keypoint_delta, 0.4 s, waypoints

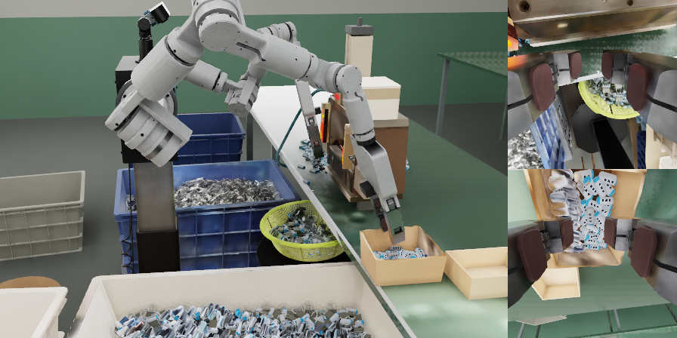R 364 661 1317, 33 94 13, -14 -8 99, 52. L 233 641 1905, 25 96 -14, -6 -13 -99, 41. Camera 769, 0 34 94, 100 0 0

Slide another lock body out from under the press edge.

R491479499501500495499499504 L500500500500501504500499495
